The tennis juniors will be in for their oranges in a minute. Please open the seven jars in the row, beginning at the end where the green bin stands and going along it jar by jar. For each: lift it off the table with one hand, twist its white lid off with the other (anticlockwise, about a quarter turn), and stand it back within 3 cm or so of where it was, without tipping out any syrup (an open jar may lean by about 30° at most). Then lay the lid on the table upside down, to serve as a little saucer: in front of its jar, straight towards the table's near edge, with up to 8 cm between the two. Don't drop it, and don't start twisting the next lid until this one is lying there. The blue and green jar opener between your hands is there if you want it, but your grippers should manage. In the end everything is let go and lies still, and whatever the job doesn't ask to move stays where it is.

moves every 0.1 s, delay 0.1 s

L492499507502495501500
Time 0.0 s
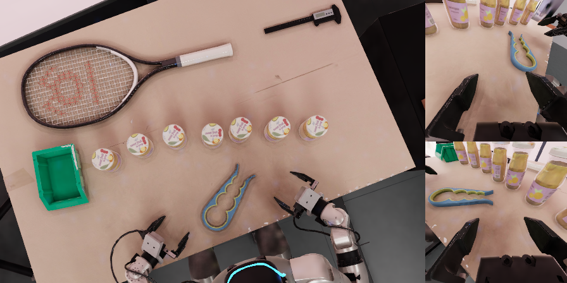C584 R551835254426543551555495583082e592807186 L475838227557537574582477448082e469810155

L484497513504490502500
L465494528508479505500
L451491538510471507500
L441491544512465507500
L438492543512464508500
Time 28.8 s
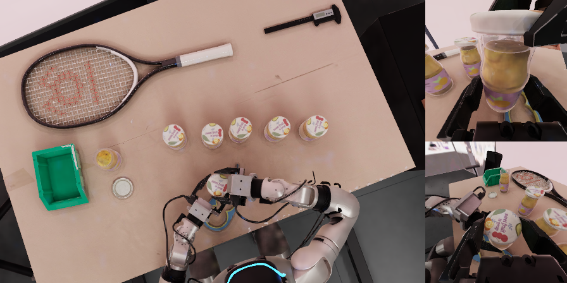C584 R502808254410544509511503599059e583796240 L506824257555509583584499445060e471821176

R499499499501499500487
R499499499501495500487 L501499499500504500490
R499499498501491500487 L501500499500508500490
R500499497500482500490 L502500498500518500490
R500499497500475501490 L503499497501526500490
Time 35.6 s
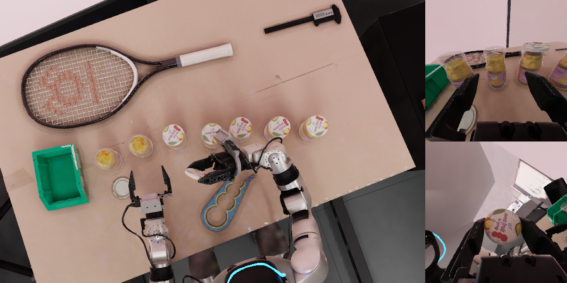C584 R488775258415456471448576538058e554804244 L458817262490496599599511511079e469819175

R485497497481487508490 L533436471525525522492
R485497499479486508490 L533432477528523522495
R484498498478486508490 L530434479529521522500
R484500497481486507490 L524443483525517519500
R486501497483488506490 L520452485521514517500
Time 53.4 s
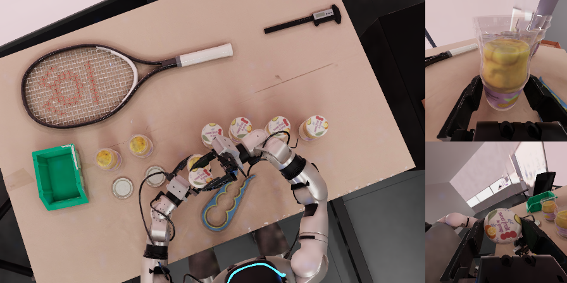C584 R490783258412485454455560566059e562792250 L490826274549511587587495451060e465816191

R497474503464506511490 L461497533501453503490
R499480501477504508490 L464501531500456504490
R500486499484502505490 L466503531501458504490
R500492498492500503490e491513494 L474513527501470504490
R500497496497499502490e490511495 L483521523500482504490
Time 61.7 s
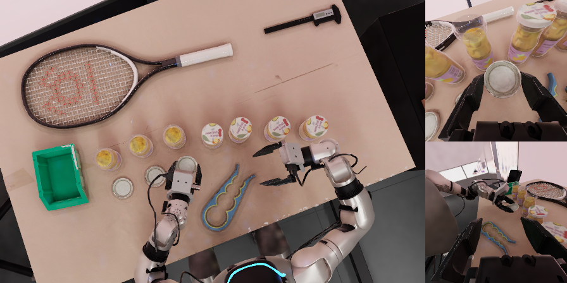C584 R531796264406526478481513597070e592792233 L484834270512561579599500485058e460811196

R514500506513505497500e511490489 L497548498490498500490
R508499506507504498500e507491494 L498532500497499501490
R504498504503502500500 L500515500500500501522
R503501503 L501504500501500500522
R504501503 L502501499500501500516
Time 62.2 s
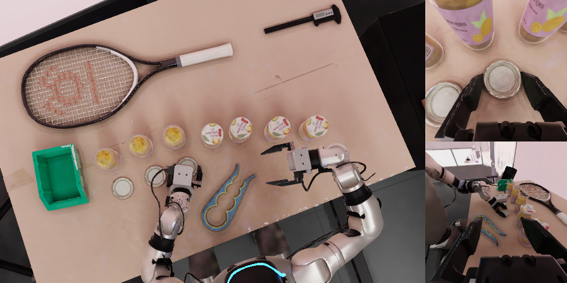C584 R533796264406531484483501599070e595789230 L482847270509567573599499488077e463813198

R504502504
R504501504
R502500503
R502500501
hold
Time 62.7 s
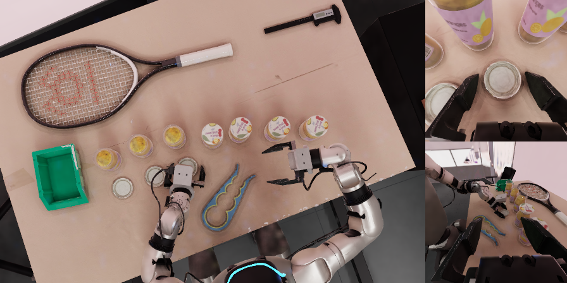C584 R534796265406531485485502599070e595789230 L482847270509567573599500488079e463813198

hold
hold
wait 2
L500489500
L500478500
L500467502504501498500
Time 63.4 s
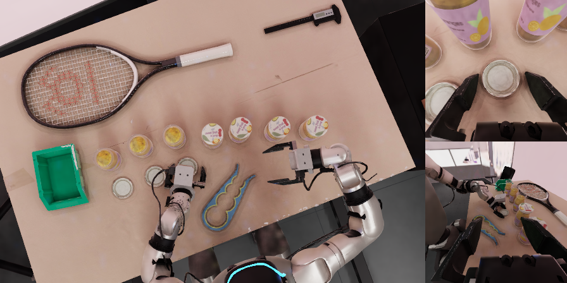C584 R534796265406531486485502599070e595789230 L483846269510568572599500486079e462813197

L500461505509502497500
L504468507518507493500
L509477508526511490500
L517483515534514490500
L527484520537516491500
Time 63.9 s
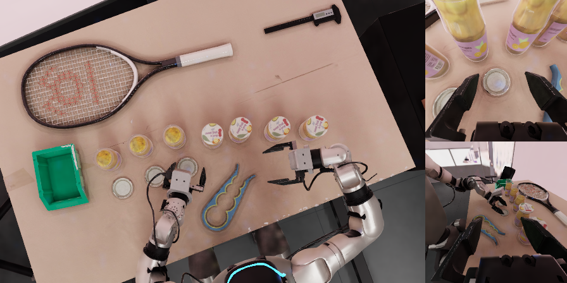C584 R534796265406531485485502599070e595789230 L487837270526548584596492474079e461813194

L526486525535515493500
L522490525530513495500
L513494519521509498500
L508495512515506499500
L501496506508502500500
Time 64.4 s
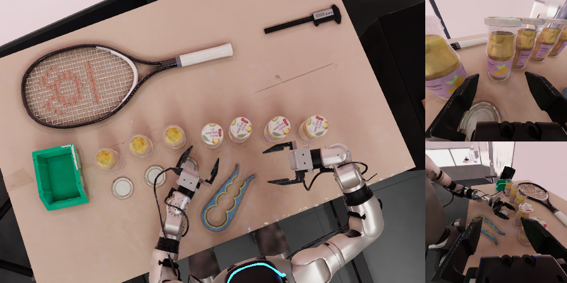C584 R534796265406531485485502599070e595789230 L496834278545511589589497455079e468818194

L500495504504501500500
L500495502
L500495502
L500495502
L500495502
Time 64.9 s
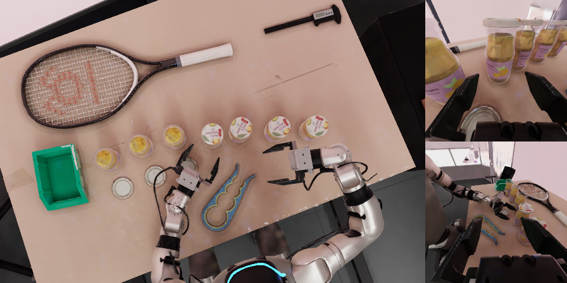C584 R534796265406531485485502599070e595789230 L496834279546509589589498454079e469818195

L500496502
L500497501
L500498501
hold
hold
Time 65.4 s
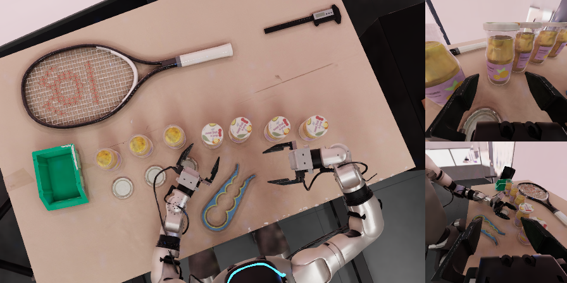C584 R534796265406531485485502599070e595789230 L496833279546508589589499454079e469818196

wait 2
L502501504500499500495
L504501509500500500495
L509503519
L513505527
L513506527
L510508524
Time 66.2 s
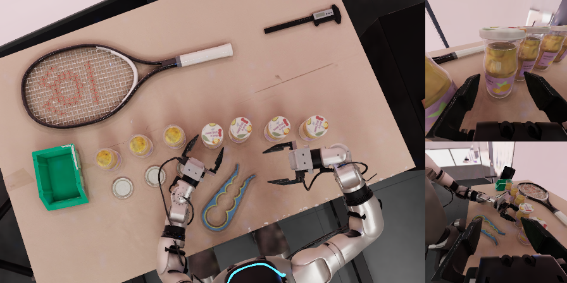C584 R534796265406531485485502599070e595789230 L501832288546506589589499454075e473817203

L506508516
Re501494500 L505506512
Re502493500 L501504505500499501469
L500502502500499500468
L501499500500500500481
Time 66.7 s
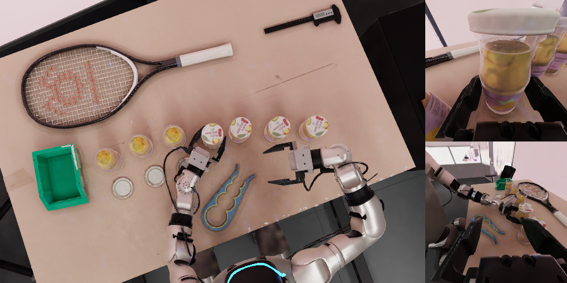C584 R534796265406532485485501599070e596788229 L503834293545508589589499455060e478815210

L501500499500500500484
R494502498499503499500 L501493499500500500484
R488504495499505498500 L501487499500500500484
R474508486499509495500 L498474493
R464508481501512494500 L499461487502502498490
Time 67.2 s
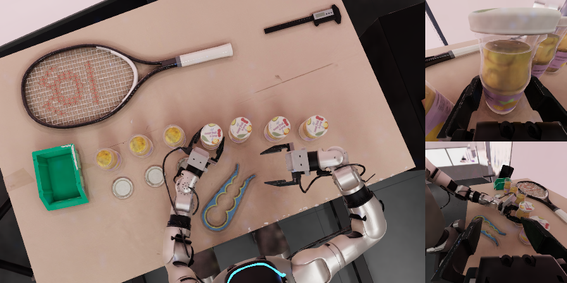C584 R531798264406533491492503600070e596788229 L501834292544513589590499456060e475816206

R460510476501512493500 L500460473504504498490
R461511476501512493500 L503468462504506497490
R469511480500509494500 L508479448504507497490
R478511483499506494500 L512483441505507497490
R488510489498503495500 L519481445507507497490
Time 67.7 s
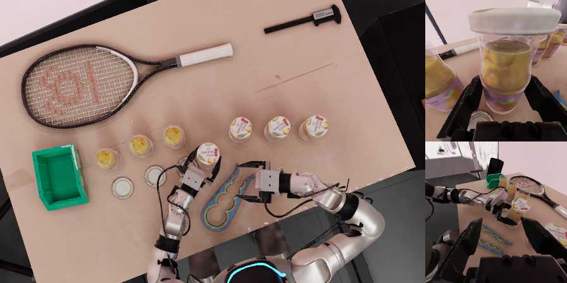C584 R516800256409540506507501600070e595788230 L500829275548515586587498451060e466817194

R493508493499502497500 L521480452507506497490
R497506497 L518481468507504498490
R498503498 L514484478506503498490
R499502499 L507487490505502498490
L504489496504501498490
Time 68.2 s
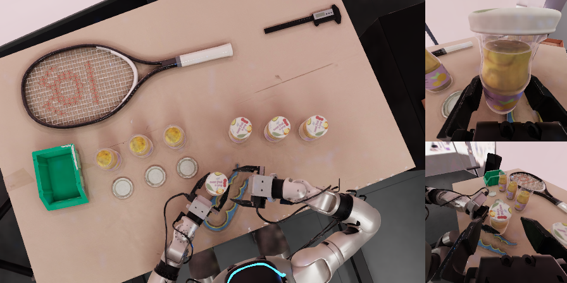C584 R513803254410543509510502599070e594789232 L506827258554512583584498446060e464817179

L502491499504501498490
L502491500504500498490
L502491500504500498490
L501493500503500498490
L501494499
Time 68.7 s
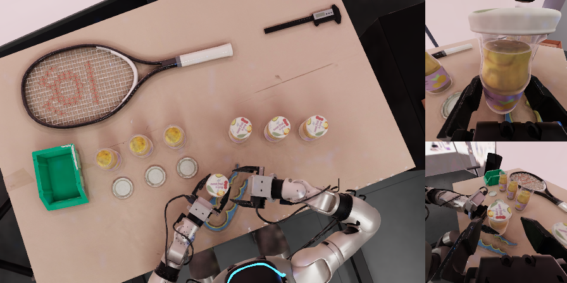C584 R513803254410543508510502599070e593789232 L506825258554510583584499445060e464817178

L501495500
L501497500
hold
hold
hold
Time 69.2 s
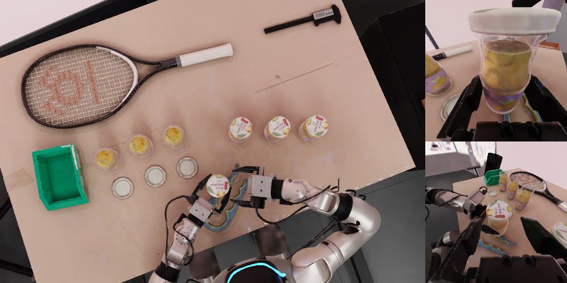C584 R513803254410543508510502599070e592790233 L507824257555508583584499445060e464817178

hold
R496502500
R492504499
R482510499
R475515499
R474517501
R478519503499501497500
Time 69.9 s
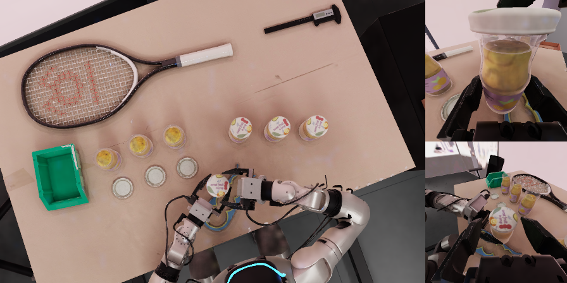C584 R505805252409541507508502600070e588794237 L507824257554508584584499446060e464817178

R485516503
R488510503
R496506503500501499474
R499502502501501499474
R501501500500500500485
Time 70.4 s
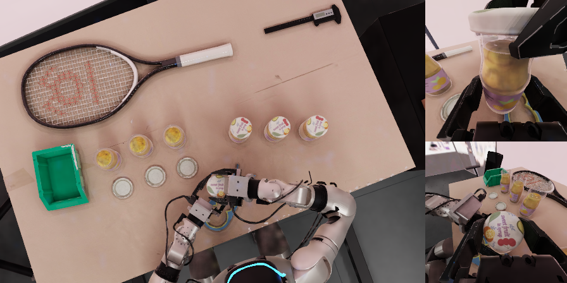C584 R500809254410543508510502599059e582797240 L507824257555508583584499445060e464817178

R501501499500499500487
R501501499500495500487 L500500500500504500490
R501501498500492500487 L501500499500508500490
R500501498500483499490 L501500499499518500490
R500500497500475500490 L501499498500526500490
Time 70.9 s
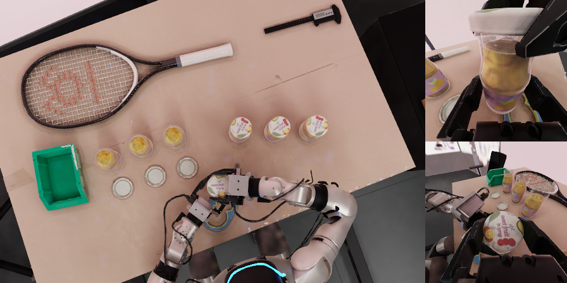C584 R500809253410543500501502600058e581796241 L507824257562508578578499438060e462816181

R501500497500469500490 L502499497500532500490
R502501497500467500490 L502500495499535499490
R502501497500467500490 L501500495499534499490
R502501497500468500490 L501500493499534498490
R502501499501474500490 L500502494498527498490
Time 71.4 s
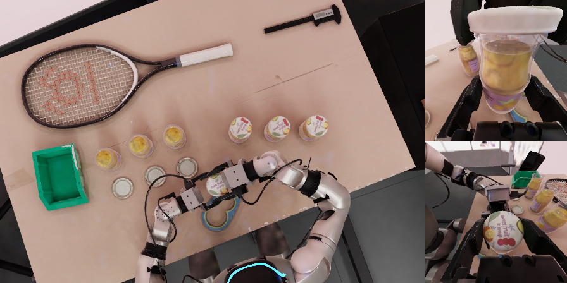C584 R500809251421542456453503588058e575793246 L508824256592509538538500407060e460812193

R501499500501480500490 L500500495498521498490
R501494502501490500490 L499500497498512499490
R500489503501496500490 L498500499498506499490
R500487503 L498500499499503499490
R499488504 L498500500
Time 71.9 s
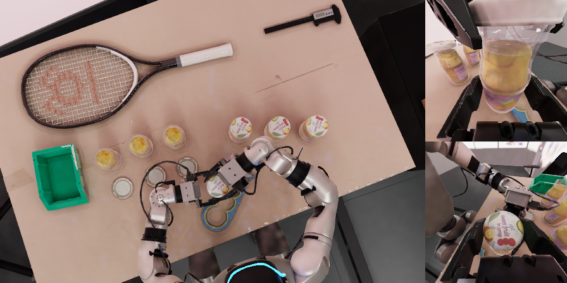C584 R500808250431542442437504578058e569792249 L509824254598508519519500402060e462811201

R499491503 L498499502
R499492503 L498499502
R499493503 L498500502
R499493502 L498500502
R498493502 L498500502
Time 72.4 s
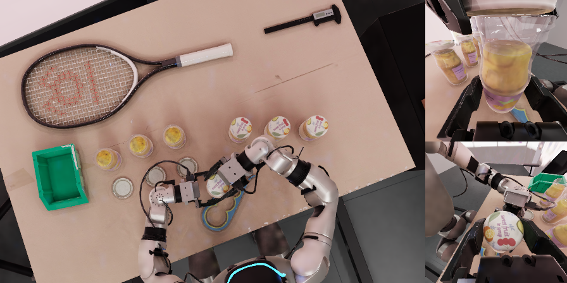C584 R501807251431544442438504578058e569791249 L509824254598507518518499402060e462811201

R498493502
R499495501
R499497500
hold
hold
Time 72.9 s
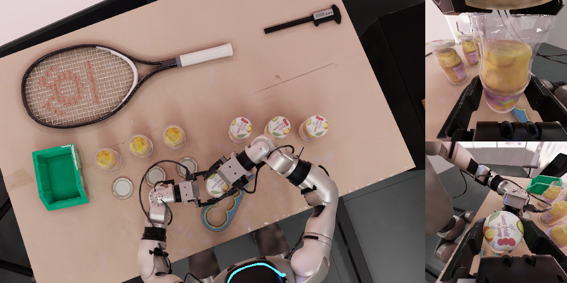C584 R500805251430543443438503578058e568790249 L509824254598507519519499402060e462811201

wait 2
R499491500498501501490 L499500507500494500490
R498483500495502501490 L497500513500488500490
R493471502481508502490 L494500525500476500490
R488463503469514503490 L492502533500468501490
R484462506459517505490 L490502540500462501490
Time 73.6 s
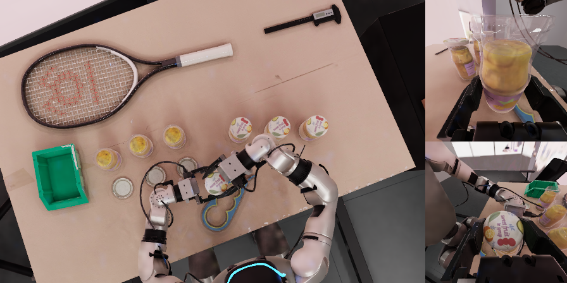C584 R498797252424530443445515582058e567790250 L507825262590507542542497409060e463812199

R484465507455516506490 L489500542501460502490
R486467509452512509490 L489499543501459502490
R489468511451510511490 L488499545501459502490
R491469511454508512490 L488499543501459502490
R492471510458507511490 L486500541501459503490
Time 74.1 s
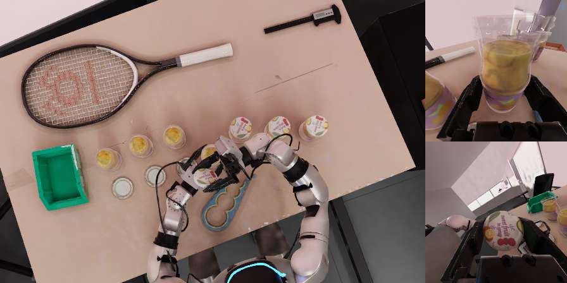C584 R491782257412482456455561565058e563795249 L502827282549510587587495452060e469817199

R495477507468504509490 L487503536502465504490
R496483503477502507490 L490507533502471504490
R499490502487501504490 L492517525501481504490
R499495500491500502490 L496519519502489504490
R499498497496499501490e492510495 L500516511503496503490
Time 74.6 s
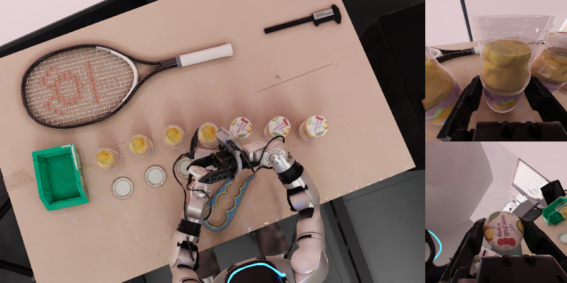C584 R489775260412461472452575546058e560801246 L498833295510513599599497490060e481819206

R499501496e490510495 L501510506503499503490
R499503496 L504503502503501503517
R500505499 L505502499501502503517
R499505497 L506502498500502503513
R498505496 L506503498500502503500
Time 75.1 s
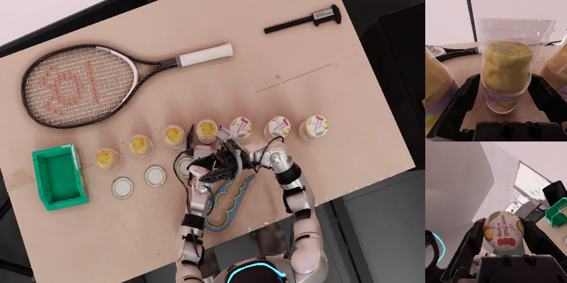C584 R489774260413459472451575544058e558803245 L497834297507509599600497493075e484818209

R499503497 L506503498500502503500
R499501498 L506503498500502503500
L505503498499502502500
L504503498
L503503499
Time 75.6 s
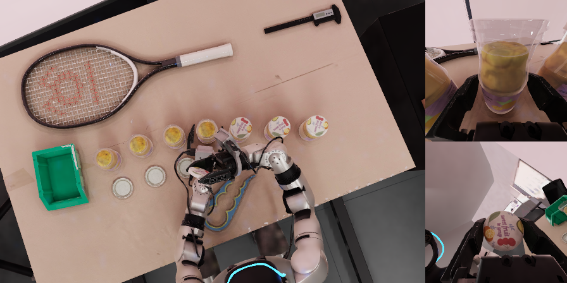C584 R489775259413460471451575544058e558803245 L498834297508510599600499492075e484818209

L501501499
hold
hold
hold
hold
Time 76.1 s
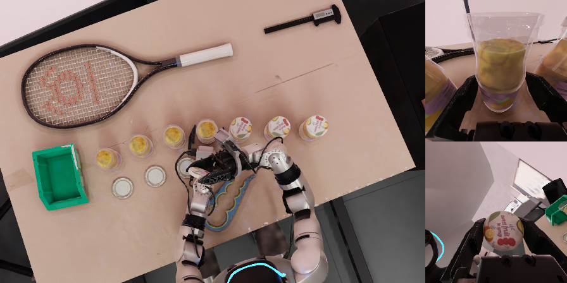C584 R489775259413460471451575544058e558803245 L498835297509510599600499491075e484818208

L499498495
L499496490
L499487476501501500500
L498479466502501500500
R499500500499500500490 L499463455509503501500
R499500500498499501490e492504497 L497454450515504502500
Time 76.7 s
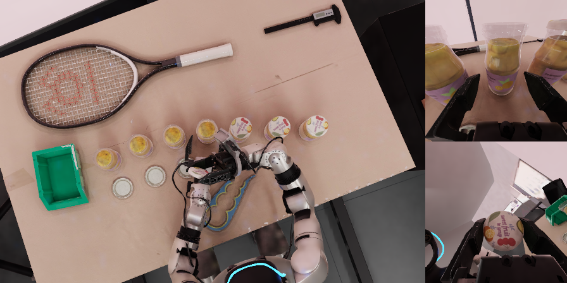C584 R489775259413460471451575544058e557804245 L496830285510509599600501490075e477821196

R495499499494496503490e486504497 L486450447521504505500
R492500500489494504490 L477449448524503507500
R488500499483489506490 L465448449525502509495
R485498497480486508490 L460450451524501510495
R482499496478484508490 L458451456523501512500
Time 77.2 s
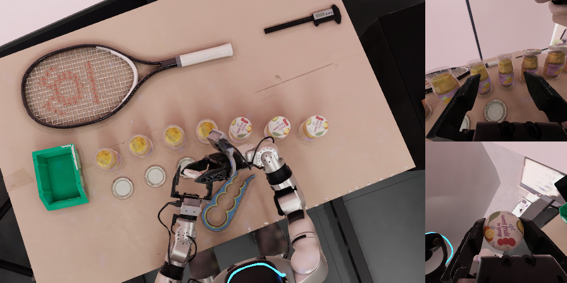C584 R485773258421447469439576524058e550804244 L485813261515483597598516488072e466818175

R482502496477485507490 L461449460523502512500
R485503497480487506490 L474446473522505514500
R487503496484489505490 L486444483521507515500
R491504498490493502490 L496444493520509517500
R493503497493495501490 L500445496519510518500
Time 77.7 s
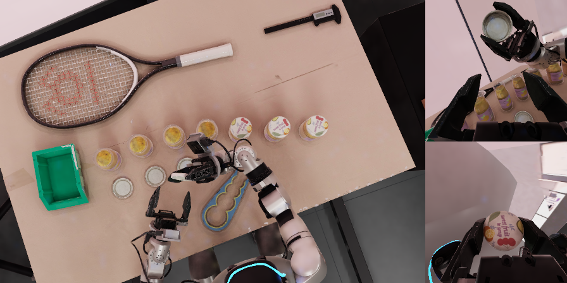C584 R479773257433430474430571492058e542800244 L477792251532459586590542486071e459809167

R496503498497497500490 L499457498514508514500
R497502497 L496472499509504509500
R497502497 L494487500504501504500
R498501497 L493493500
R498501497 L492497500
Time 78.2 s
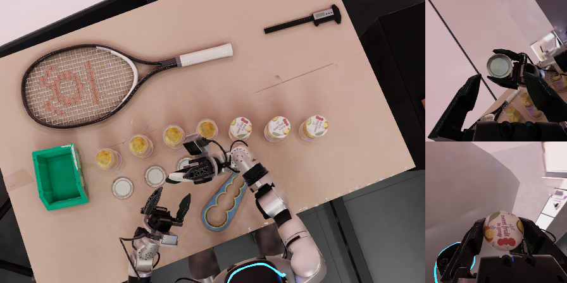C584 R479773257434429475429570488058e540799244 L479780250547454575581556484071e454805172

R498501497 L492498500
R499500498 L492498501
L492499501
L494499501
L497499500
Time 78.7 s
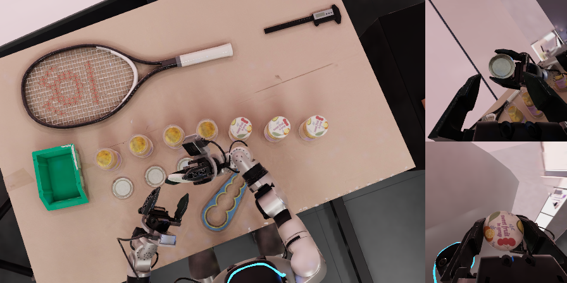C584 R478773256434430474430571488058e540799244 L478779250546453576581556485071e454805172

hold
hold
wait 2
L504498505
L508496510
L515493518
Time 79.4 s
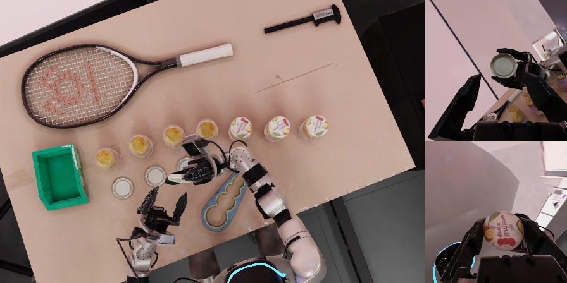C584 R478773256434430474430570488058e540799244 L478779251545453576582556486071e454805173

L519492522
L516494520
L511497515
L506500507499500500472
L504501502499500500472
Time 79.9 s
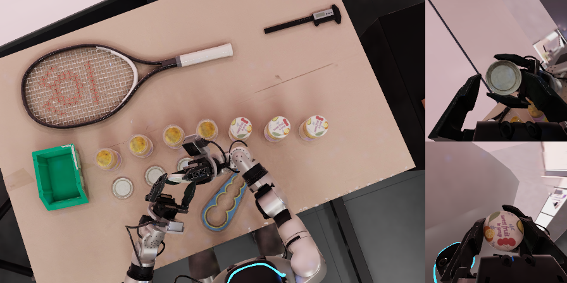C584 R478773256434430474430570488058e540799244 L483775259545453576582556486060e453806180

L502500500500500500484
L502499500500500500486
R500500500500500500514 L502500500500500500486
R500500500500500500514 L502500500500500500486
R500500500500500500510
